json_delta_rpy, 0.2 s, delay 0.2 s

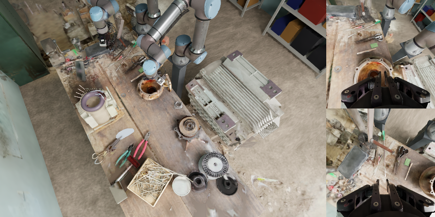R 474 -47 233, -3 -3 -100, -35 94 -2, 24. L 380 335 172, -29 -29 -91, -90 40 16, 12. Camera 883 993 1314, -31 -33 -89, -74 67 1

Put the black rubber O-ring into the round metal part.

{"right": {"position": {"x": 1.0, "y": 3.0, "z": -9.3}, "rotation": {"roll": -0.1, "pitch": 0.9, "yaw": 0.4}, "grip": 0.26}}
